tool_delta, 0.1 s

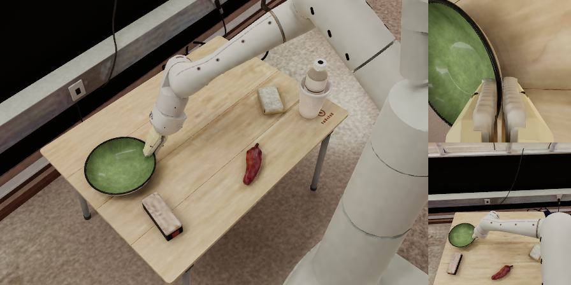R -191 986 757, -43 86 -26, 74 50 44, 8. Camera 1027, 0 78 63, 100 0 0

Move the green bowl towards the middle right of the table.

R501498496500500500492
